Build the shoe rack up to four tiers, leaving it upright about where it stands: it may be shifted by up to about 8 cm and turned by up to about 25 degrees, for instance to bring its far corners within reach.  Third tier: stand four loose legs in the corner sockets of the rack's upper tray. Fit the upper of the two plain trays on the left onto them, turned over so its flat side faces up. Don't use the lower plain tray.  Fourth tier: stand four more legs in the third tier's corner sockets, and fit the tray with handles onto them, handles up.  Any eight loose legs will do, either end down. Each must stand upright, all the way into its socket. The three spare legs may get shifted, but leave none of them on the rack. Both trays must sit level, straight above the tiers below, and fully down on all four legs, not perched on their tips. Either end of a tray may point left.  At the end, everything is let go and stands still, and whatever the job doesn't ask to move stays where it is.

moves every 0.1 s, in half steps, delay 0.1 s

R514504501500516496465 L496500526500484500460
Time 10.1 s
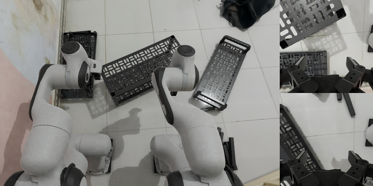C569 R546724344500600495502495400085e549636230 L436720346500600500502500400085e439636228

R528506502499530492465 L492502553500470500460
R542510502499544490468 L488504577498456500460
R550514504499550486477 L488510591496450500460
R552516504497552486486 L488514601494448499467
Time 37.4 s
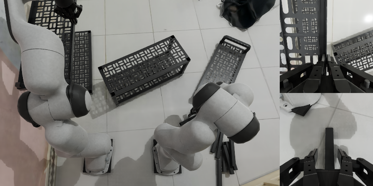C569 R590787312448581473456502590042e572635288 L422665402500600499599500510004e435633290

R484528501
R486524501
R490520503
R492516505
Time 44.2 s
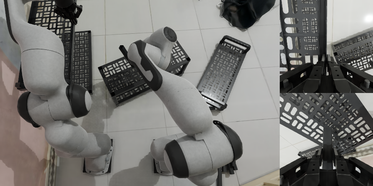C569 R486709379447584514472499404021e548628259 L422665402500600499599500510004e435633290

R419478519504448524490
R415478517502448524490
R411478513500448524490
R406480510498448524490
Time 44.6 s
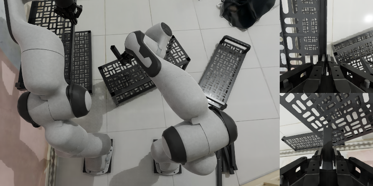C569 R473709381435576502497500400021e546628269 L422665402500600499599500510004e435633290

R435480509498462518490
R435482509495462516490
R430480506494458519490
R446478504495466516490
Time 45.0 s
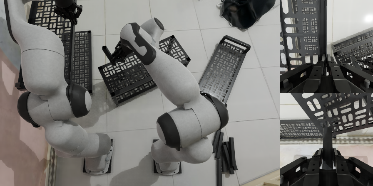C569 R460709380429569486519499402021e542630281 L422665402500600499599500510004e435633290

R436480507495464516490
R428480504494460519490
R442478503495466514490
R440488505495466514490
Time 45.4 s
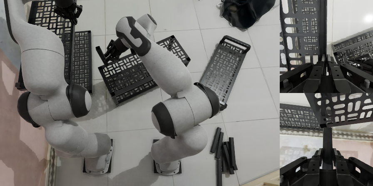C569 R451709380427563474532499405021e538633289 L422665402500600499599500510004e435633290

R442494505495466514490
R458492505495472512490
R475506508497480508490
R491512509499486506490
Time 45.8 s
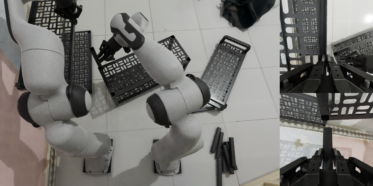C569 R443712380427559465544500410021e534637297 L422665402500600499599500510004e435633290

R500514504498490504490
R504510502498492502490
R504500502498494502490
R504496502498494502490
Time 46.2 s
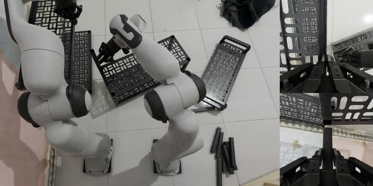C569 R442718380428558462546499411021e533639301 L422665402500600499599500510004e435633290

R506494501
R506494503
R506496503
R506498503
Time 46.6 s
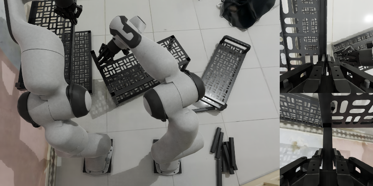C569 R442720380428557461547499412021e532639302 L422665402500600499599500510004e435633290

R506494503
R506490503
R506484505
R508482505
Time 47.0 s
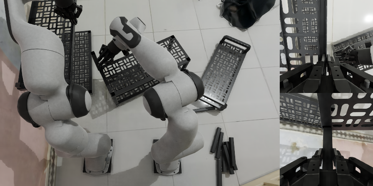C569 R441722380428557461547499412021e532640303 L422665402500600499599500510004e435633290

R508482503
R508486501
R508490497
R505494494
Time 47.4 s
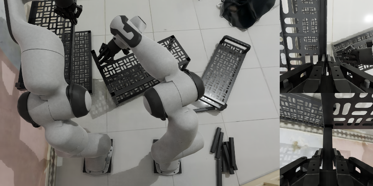C569 R442720381427557461547500412021e532640303 L422665402500600499599500510004e435633290

R505498494
R503500494
R504500496
hold
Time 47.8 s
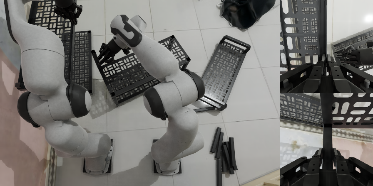C569 R442720381428557460548500412021e533640303 L422665402500600499599500510004e435633290

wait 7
R500508498
R498514498
R498514498
R498514498
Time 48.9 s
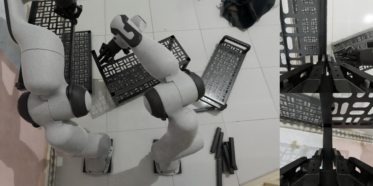C569 R442720380428557460548500412021e533640303 L422665402500600499599500510004e435633290

R496514500
R496516502
R496520502
R496524502
R494530504
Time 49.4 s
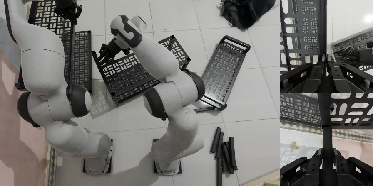C569 R443720380428557460548499412021e533640303 L422665402500600499599500510004e435633290

R494534504
R493532507
R493534509
R493538509
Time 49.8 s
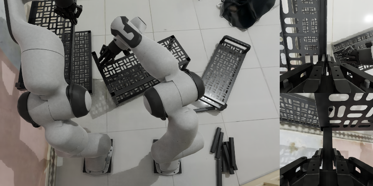C569 R443722379428557459548498412021e533640303 L422665402500600499599500510004e435633290

R493540509
R493544509
R493548509
R493548509
R493548509
R493548509
R493548509
R493548509
R493548509
R493548509
R493548509
R493534509
R493520509
R493506509
R493492509
R493492509
R495492508
R495496508
R497498508
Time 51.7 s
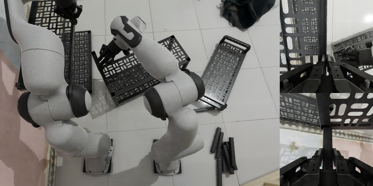C569 R442720380428557459548499412021e533640303 L422665402500600499599500510004e435633290

R497500508
R497502508
R495502506
R497502506
R497504506
R496504504
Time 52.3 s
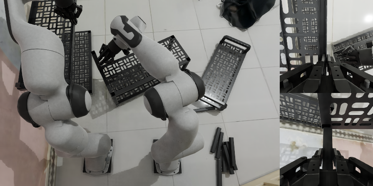C569 R442720380428557460548499412021e533640303 L422665402500600499599500510004e435633290

R498504504
R498504502
hold
hold
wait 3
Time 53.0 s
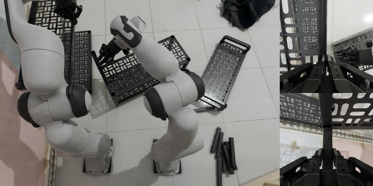C569 R442721380428557460548499412021e533640303 L422665402500600499599500510004e435633290

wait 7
R502500500
hold
R502504500
R502506500
R502512500
R502514502
R502520500
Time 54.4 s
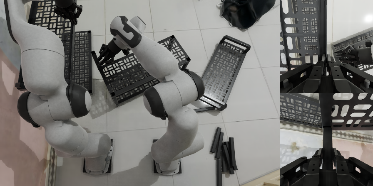C569 R442722381428557460548499412021e533640304 L422665402500600499599500510004e435633290

R500524500
R500526500
R500532500
R500532496
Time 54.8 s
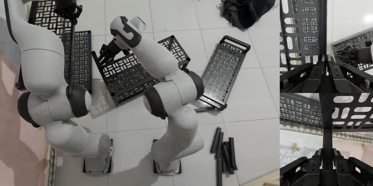C569 R442723381428557461547498412021e532641305 L422665402500600499599500510004e435633290

R500528496
R500522496
R500518496
R500514496
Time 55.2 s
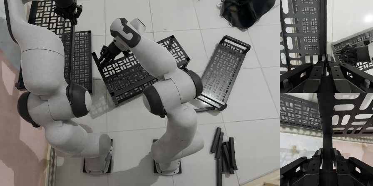C569 R442726381428557460547497412021e532642306 L422665402500600499599500510004e435633290

R500514496
R500514496
R502514496
R502514496
R502514496
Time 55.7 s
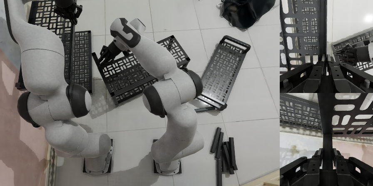C569 R442726381428557460548498412021e532642306 L422665402500600499599500510004e435633290

R502514496
R500514496
R500506498
R500500500
R500500500500500500529
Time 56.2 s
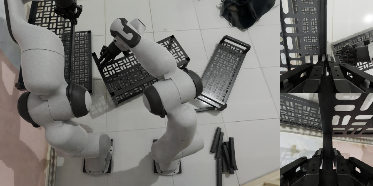C569 R442726381428557460548499412021e532642306 L422665402500600499599500510004e435633290

R500500500500500500529
R500500500500500500529
R500498500500500500521
R502496500500500500513
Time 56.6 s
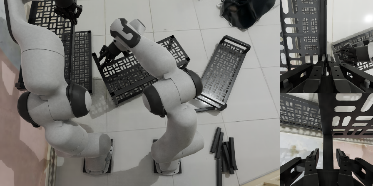C569 R442727381428557460548498412045e532642306 L422665402500600499599500510004e435633290

R502494500500500500505
R502494500
R502494500
R502494500
R502494500
R502494500
R502496498
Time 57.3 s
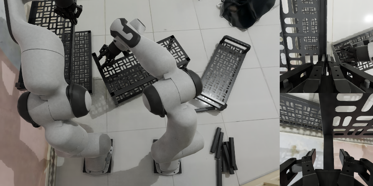C569 R442726382428557460548499412050e532642306 L422665402500600499599500510004e435633290

R502496496
R529470512
R556444525
R581420527
R592406524
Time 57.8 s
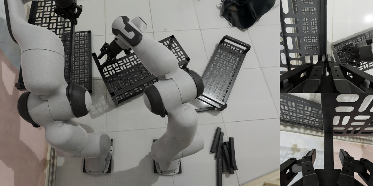C569 R447721384428557460548500412050e534641305 L422665402500600499599500510004e435633290

R594404496498506498500
R590406470498508498500
R586408449498508498500
R589412434498510496500
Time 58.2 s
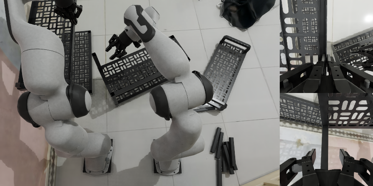C569 R460706386427557462546501411050e540636299 L422665402500600499599500510004e435633290

R590414428498510496500
R592414426496512498500
R594416426496512498500
R594416428496512498500
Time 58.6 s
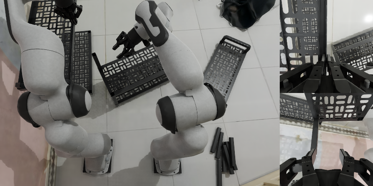C569 R473692378426557466542500409050e544631286 L422665402500600499599500510004e435633290

R566444444498508498500
R537472461498506498500
R514496475
R502510482
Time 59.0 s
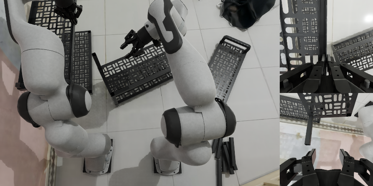C569 R482683373425558469539501408050e547629276 L422665402500600499599500510004e435633290

R499514488
R499510490
R499506492
R500500496
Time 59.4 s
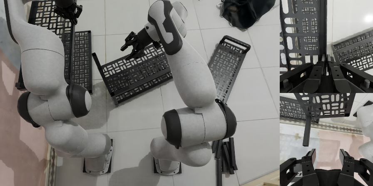C569 R482685371425558468539499408050e547629275 L422665402500600499599500510004e435633290

hold
R500496498
hold
hold
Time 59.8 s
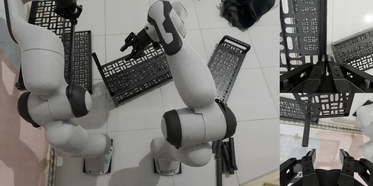C569 R481685371425557468539499408050e547629275 L422665402500600499599500510004e435633290

R510506503498504498500e502500500
R539528515493512491500e502500502
R583558527486524479500e504500506
R636592539477538466500e507502507
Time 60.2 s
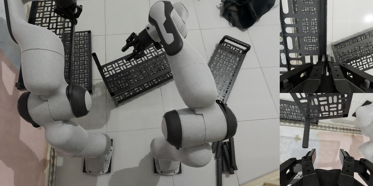C569 R486688372426560469535494406050e548629275 L422665402500600499599500510004e435633290

R690622542468554454500e511502511
R738646532459566445500e515502513
R676610521469550460500e511502513
R699618504464556457500e511502515
